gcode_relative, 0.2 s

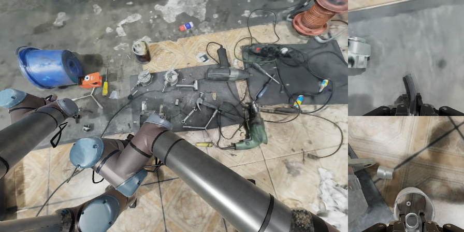R 236 260 120, 0 -1 -100, -92 40 0, 21. L 421 658 17, 0 0 -100, 1 100 0, 13. Camera 258 40 739, 23 1 -97, 0 -100 -1

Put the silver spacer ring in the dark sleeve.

T1 G91 G1 X0.4 Y-0.6 Z-1.2 A0.0 B0.0 C0.0 S0.0
T2 G91 G1 X0.0 Y0.0 Z0.0 A0.0 B0.0 C0.0 S0.0
